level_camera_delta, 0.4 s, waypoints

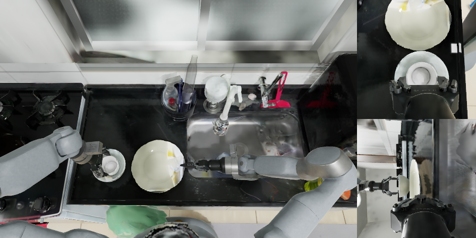R 3 1106 280, -97 23 6, 23 97 -1, 3. L -310 1063 268, 24 97 0, 3 -1 -100, 82. Camera 1132, -1 91 42, 100 1 0

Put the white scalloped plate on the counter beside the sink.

R499505500500500500497 L500511501500500500465
